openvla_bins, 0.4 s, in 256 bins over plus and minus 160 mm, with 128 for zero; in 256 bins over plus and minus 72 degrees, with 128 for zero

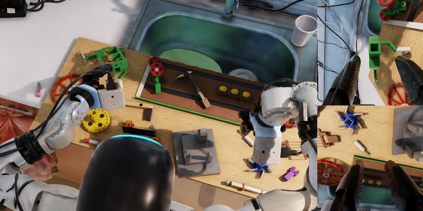R 208 60 777, -4 38 93, -100 -4 -3, 31. L -125 -72 875, 41 -52 75, 9 84 54, 50. Camera 860, 0 -47 -88

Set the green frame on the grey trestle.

128 128 128 128 128 128 103 134 118 138 128 128 128 137
